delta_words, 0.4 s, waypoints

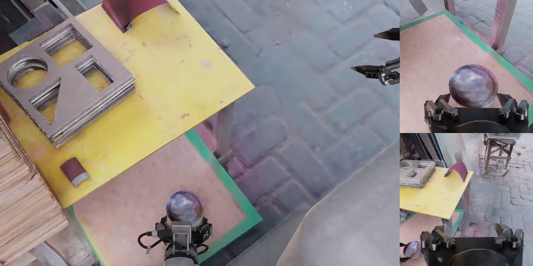R 300 792 550, -65 60 46, 59 2 80, 88. L -37 1259 384, 2 74 67, 100 0 -2, 86. Camera 1335, 0 90 44, 100 0 0

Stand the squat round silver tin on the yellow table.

L right 36 up 151 near 2 tipaway 2 cw 7 tipright 1 close 41
